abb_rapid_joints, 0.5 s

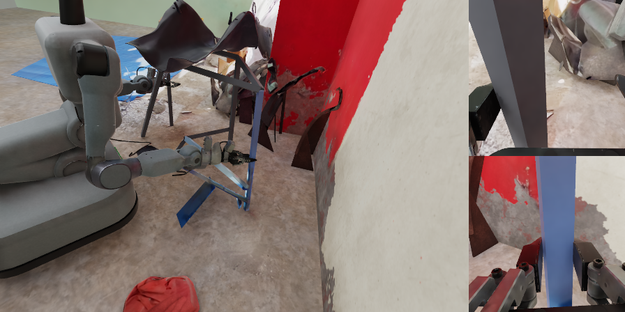R joints -77 66 23 93 18 6 36, 515 -447 308, 87 -48 -10, -46 -87 17, 26. L joints 71 -69 -35 -99 -27 15 -23, 569 445 340, 89 38 -26, 39 -92 1, 94. Camera -152 -1059 1014, 52 59 -62, 79 -61 9
T_ROB_R: MoveAbsJ [-77.3,65.9,23.3,93.1,17.9,5.6,36.2], vmax, fine, tool0;
T_ROB_R: g_MoveTo 26.0;
T_ROB_L: MoveAbsJ [70.8,-69.3,-34.6,-99.0,-27.0,14.9,-22.6], vmax, fine, tool0;
T_ROB_L: g_MoveTo 94.3;

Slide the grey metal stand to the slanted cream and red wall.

T_ROB_R: MoveAbsJ [-76.9,64.4,25.5,92.3,18.7,7.2,35.6], vmax, fine, tool0;
T_ROB_R: g_MoveTo 0.0;
T_ROB_L: MoveAbsJ [69.3,-69.8,-31.7,-98.9,-26.2,14.6,-21.9], vmax, fine, tool0;
T_ROB_L: g_MoveTo 92.0;
